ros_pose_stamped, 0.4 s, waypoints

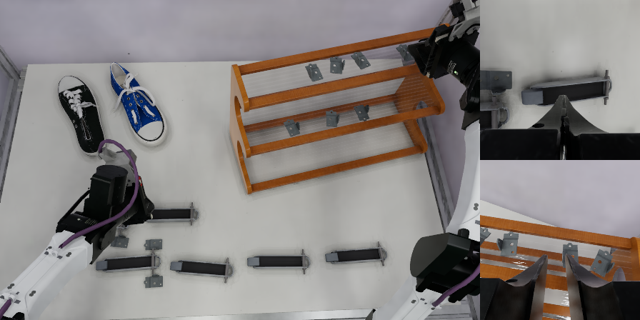R 537 -396 365, 90 34 -26, 36 -93 3, 23. L 324 164 70, 60 -30 -74, -3 -94 35, 0. Camera 7 2 1003, 41 -5 -91, -4 -100 4
right_pose: {position: {x: 0.5370, y: -0.3957, z: 0.3646}, orientation: {x: -0.779, y: -0.155, z: -0.599, w: 0.097}}
right_gripper: {position: 0.0231}
left_pose: {position: {x: 0.3236, y: 0.1635, z: 0.0703}, orientation: {x: 0.932, y: 0.041, z: 0.314, w: 0.175}}
left_gripper: {position: 0.0000}

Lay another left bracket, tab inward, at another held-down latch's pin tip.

right_pose: {position: {x: 0.5495, y: -0.4052, z: 0.3530}, orientation: {x: -0.780, y: -0.142, z: -0.600, w: 0.108}}
right_gripper: {position: 0.0239}
left_pose: {position: {x: 0.3233, y: 0.1637, z: 0.0695}, orientation: {x: 0.932, y: 0.041, z: 0.314, w: 0.175}}
